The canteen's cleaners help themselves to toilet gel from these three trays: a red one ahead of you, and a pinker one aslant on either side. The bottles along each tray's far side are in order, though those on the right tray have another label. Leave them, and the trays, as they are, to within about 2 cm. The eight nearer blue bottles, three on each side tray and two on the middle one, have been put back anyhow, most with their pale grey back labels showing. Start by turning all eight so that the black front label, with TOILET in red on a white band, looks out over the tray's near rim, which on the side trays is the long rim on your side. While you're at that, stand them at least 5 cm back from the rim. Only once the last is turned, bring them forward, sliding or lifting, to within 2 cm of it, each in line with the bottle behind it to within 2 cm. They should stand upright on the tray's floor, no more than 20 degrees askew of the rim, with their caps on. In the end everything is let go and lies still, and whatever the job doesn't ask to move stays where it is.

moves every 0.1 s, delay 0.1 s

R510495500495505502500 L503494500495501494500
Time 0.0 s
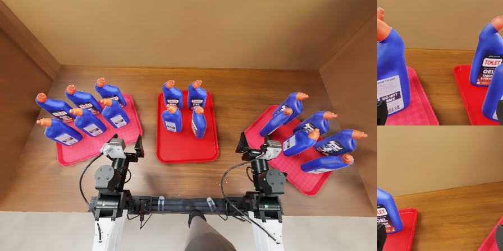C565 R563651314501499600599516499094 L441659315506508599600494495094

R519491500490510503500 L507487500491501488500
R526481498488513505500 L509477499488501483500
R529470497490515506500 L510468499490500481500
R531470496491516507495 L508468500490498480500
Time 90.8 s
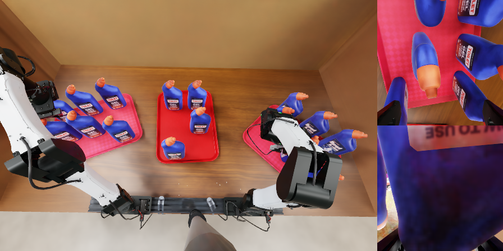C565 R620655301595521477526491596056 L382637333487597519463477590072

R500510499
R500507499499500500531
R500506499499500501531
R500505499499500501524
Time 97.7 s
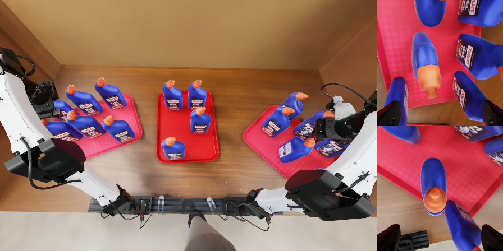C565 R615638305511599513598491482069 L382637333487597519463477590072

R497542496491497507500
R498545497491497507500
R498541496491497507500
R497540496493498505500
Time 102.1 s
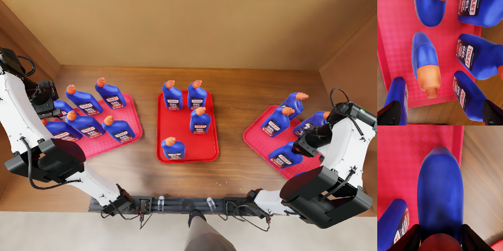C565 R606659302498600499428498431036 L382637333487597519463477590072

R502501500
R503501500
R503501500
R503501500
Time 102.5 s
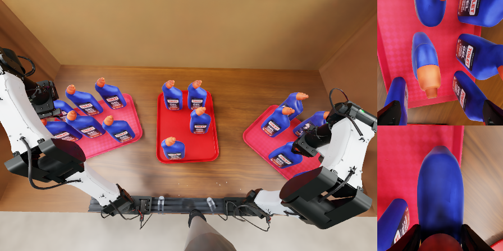C565 R606660302498600499428498431036 L382637333487597519463477590072

R503501499
R503501499
R503501499
R503501499
R503501499
R503501499499500499519
R503501499499500499519
R503500499499500499516
R498499497
R498499497
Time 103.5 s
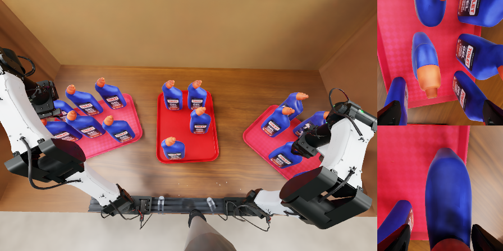C565 R607660303501600500428501431054 L382637333487597519463477590072

R498499498
R499482499499500502518
R499466500499500501518
R503449506506492496509
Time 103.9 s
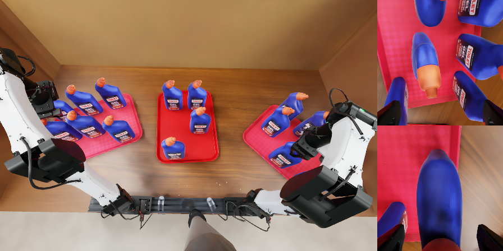C565 R606658301498600496428496431067 L382637333487597519463477590072

R505442508511485492500
R503459506509469493500
R502476504506456494500
R500488502502441495500
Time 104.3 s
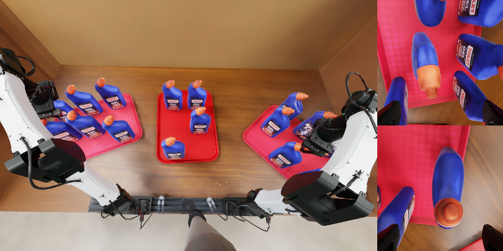C565 R607645303503600501440503420072 L382637333487597519463477590072

R499490501501430495500
R499490501500422495500
R499490501500418495500
R499490501500416495500
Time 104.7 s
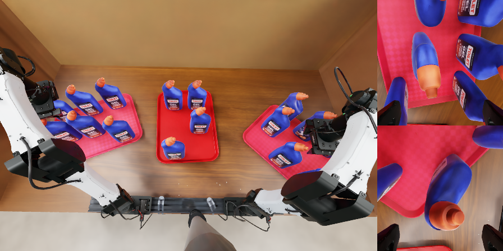C565 R607645303504600502501502400072 L382637333487597519463477590072

R499490502501415495500
R499490502501415495500
R499490502501415495500
R498490502501422495500
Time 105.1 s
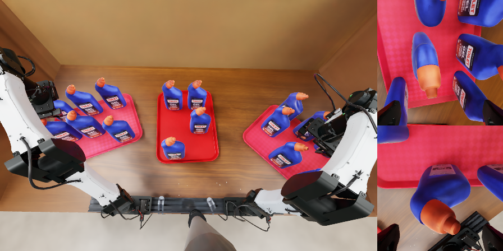C565 R606645302504600503573499432072 L382637333487597519463477590072

R498490502501428495500
R496490514503443495500
R493490526505454495500
R492490537506463495500
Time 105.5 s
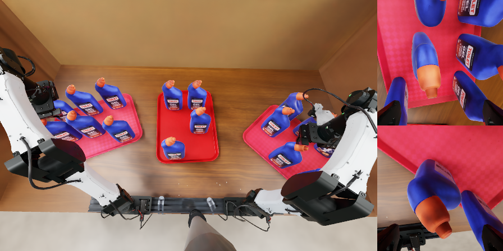C565 R606644303505600504600496491072 L382637333487597519463477590072

R494492542507469496500
R494494542506472496500
R494494541506473496500
R493493541507474496500
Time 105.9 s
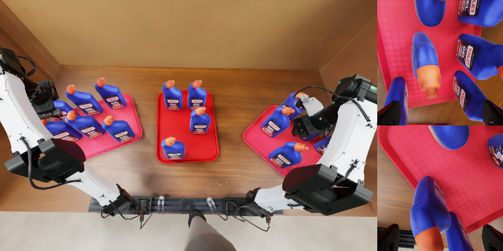C565 R604644314507599509597491523072 L382637333487597519463477590072

R493493541507474496500
R492492541507474496500
R492492541506474496500
R493493530505481497500
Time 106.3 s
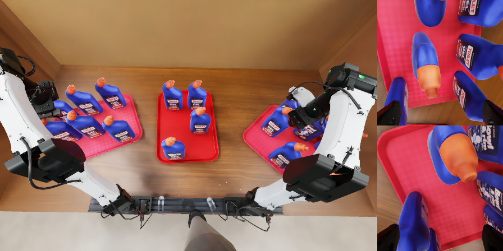C565 R603644326509599514587486546072 L382637333487597519463477590072

R493481536506481497500
R492468545507479496500
R492473537507483497500
R493486522505489499500
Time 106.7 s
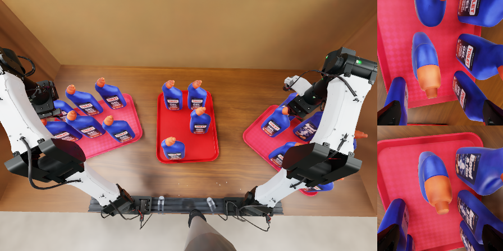C565 R603639337510598519576480561072 L382637333487597519463477590072

R495493507503495501500
R495493505503497501500
R495494504503497501500
R495494504503498502500
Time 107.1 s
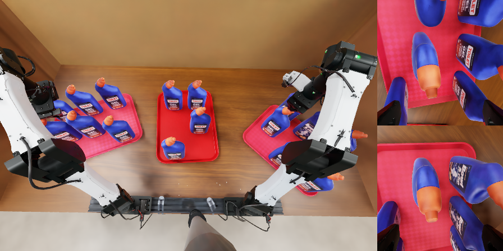C565 R603638340511597521573478565072 L382637333487597519463477590072

R495495503502498502500
R495497503502498502500
R496500503
R497501502
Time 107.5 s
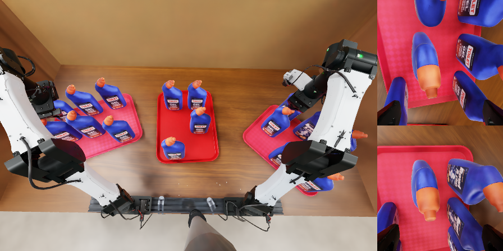C565 R602636340510597523572477566072 L382637333487597519463477590072

R498501501
hold
hold
hold
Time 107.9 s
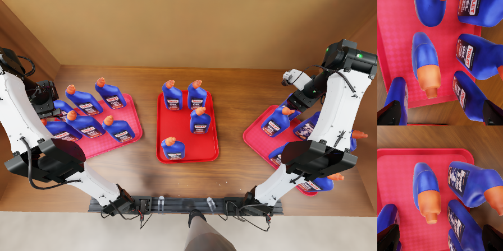C565 R601636341509597523571478566072 L382637333487597519463477590072

hold
R500516500495501502496 L501514499495500497496
R500531500489500504500 L501528499491500494500
R499538499487500505500 L501535499489500493500
R499545498485500506500 L501544500487501491500
R498544496484500506500 L501545499486501491500
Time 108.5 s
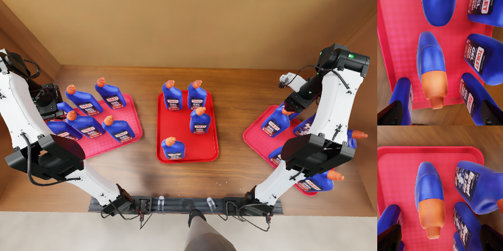C565 R601644341505599515572486568068 L383643332492599512463485592068

R498536496487500505500 L501537499489501492500
R498537496491500503500 L501537499492501495500
R498537495494501502500 L501536499495501497500
R498524495496501501460 L501525500498501499460
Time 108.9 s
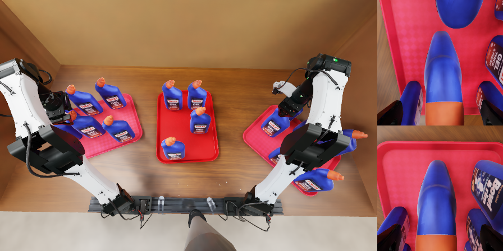C565 R601658342500600503572498569068 L383656332500600501462499593068

R498507493498501500460 L501510499499501500460
R499498496500500500460 L500500500501500501460
R500498496500500499461 L501499499500500501463
R500498497500500499462 L501499499500501501464
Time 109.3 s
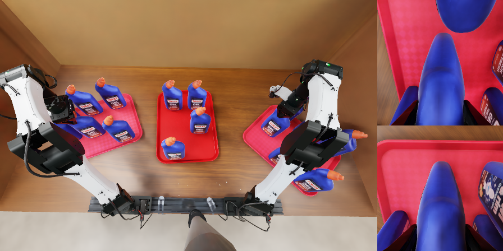C565 R601662341499600500572501569039 L383661332501600499462501593037

R500498496500501499462 L501499499500501501464
R500477497503501498490 L500479499503501503490
R500457497506501497490 L500458500506500505490
R490458491506500497490 L504459492505500505490
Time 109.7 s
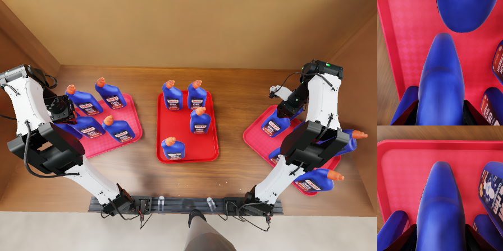C565 R601661340499600499572501569039 L384660331501600498462502593037

R481465487508500497490 L507466487506500505490
R481475487506501497490 L507477489506500504490
R477478479505501498490 L511479482505500503490
R475480476506502498490 L512480478506500503490
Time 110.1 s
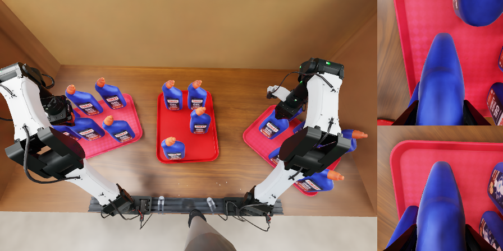C565 R594656336499600500571501571039 L386655326501600497462503593037

R480481479505502498490 L509481482506500503490
R479479481506503498490 L508480481506500504490
R481481482507503498490 L508483483506500504490
R480484480505503498490 L509484482505500503490
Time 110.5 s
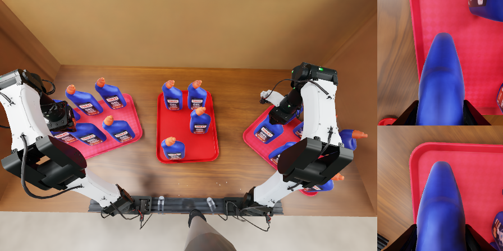C565 R586655329499600500571501571039 L390654320501600498462502592037

R488488488506503498490 L504488489505500503490
R496493496506503498490 L499493496506500504490
R502498500505503498490 L497498500505500503490
R502499499504502499490 L498499500505500503490
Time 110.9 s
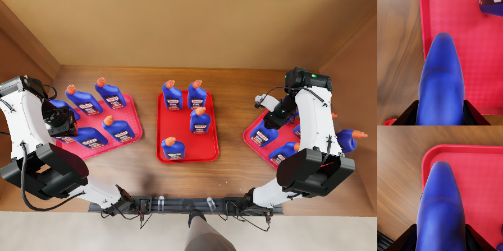C565 R582656326499600501571500570039 L392655316500600498462502592037

R502497499504502499490 L499497500504500502490
R502495500505502498490 L498495500505500503490
R502492500505502498490 L498492501505500503490
R502491499504502499490 L498492500504500502490
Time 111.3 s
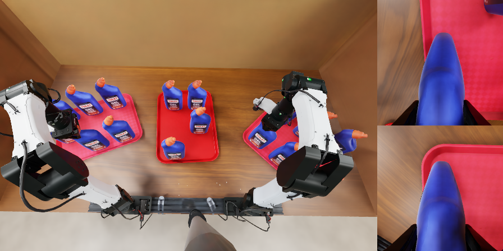C565 R582661325499600499571501570039 L392659315501600497462503592037

R502491497504501499490 L499492499504500502490
R501492497503501499490 L500493498503500502490
R501492497503501499490 L500492499504500502490
R502490498504501499490 L499492499503500502490
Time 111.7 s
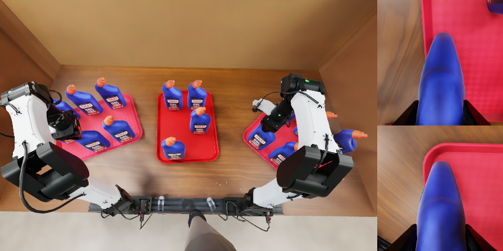C565 R581662324499600499571502570039 L393661315501600497462503592037

R502490499504501499490 L499492500503500501490
R502490499503501499490 L499492500503500501490
R502490499503501499490 L498492500503500501490
R502490500503501499490 L498492500503500501490
R502490500503501499490 L498492501503500502490
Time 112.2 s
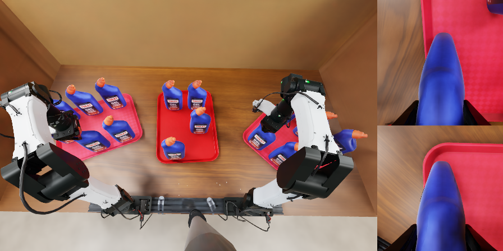C565 R581662324499600499571501570039 L393661315501600498462503592037

R502491500503501499490 L499492501503500502490
R502493501503501499490 L500493501
R501495502 L500495501
R501497502 L499497502
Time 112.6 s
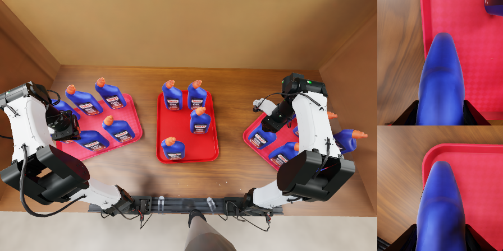C565 R581660324499600502571499570039 L393659314500600499462501592037

R501498502 L499499502
R501498502 L499499502
R501498502 L499499502
R501498502 L499499502
R501498502 L499499502
R501498502 L499499502
L499499502
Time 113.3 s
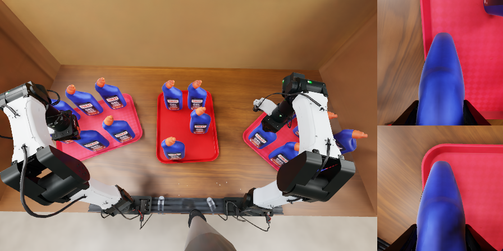C565 R581660324500600502572499570039 L393659314500600500462500592037

L499499502
hold
hold
hold
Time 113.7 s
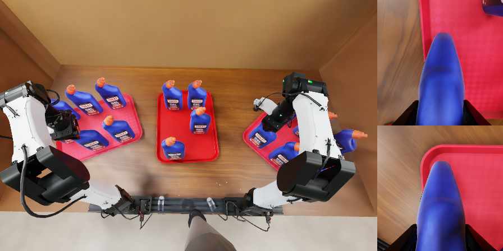C565 R582660325500600503572498570039 L392659315499600500462500592037

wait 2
R500501500500500500516 L500501500500500500518
R500501500500500500516 L500501500500500500518
R500501500499500500514 L500501500500500499516
R499505497 L502504498
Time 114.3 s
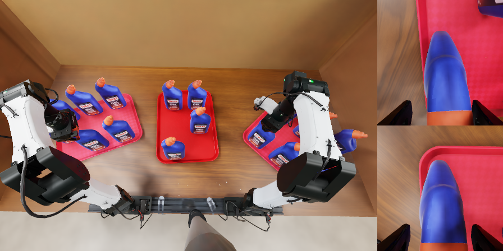C565 R582658325500600505572496570054 L392657315499600502462498592053

R499508497497500501500 L502505497
R499508497497500501500 L501505497
R499492497496500501518 L501490497497500499518
R499475496495500501518 L501475497497500498518
